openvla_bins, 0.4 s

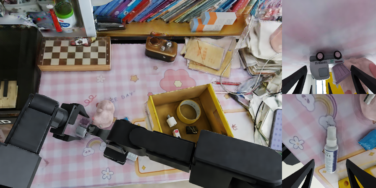R -66 179 696, -8 43 90, 38 -82 43, 59. L -209 117 744, 50 44 75, 29 -90 33, 78. Camera 772, 8 -42 -90

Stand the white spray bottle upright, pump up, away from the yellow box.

128 130 132 128 128 127 154 126 111 90 127 130 127 203
